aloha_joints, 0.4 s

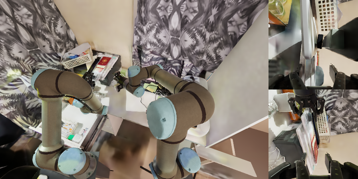R joints 109 -73 96 -7 70 -95, 583 139 257, 74 62 -26, 20 17 96, 42. L joints 80 -48 126 -253 -87 87, 654 341 183, 99 -11 -9, 10 5 99, 60. Camera -100 -9 919, 63 -1 -77, -1 -100 1
[1.398, -0.839, 2.201, -4.418, -1.518, 1.516, 0.69, 1.907, -1.272, 1.684, -0.128, 1.220, -1.657, 0.48]

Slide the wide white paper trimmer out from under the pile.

[1.398, -0.838, 2.202, -4.418, -1.518, 1.516, 0.23, 1.907, -1.272, 1.684, -0.128, 1.220, -1.657, 0.48]
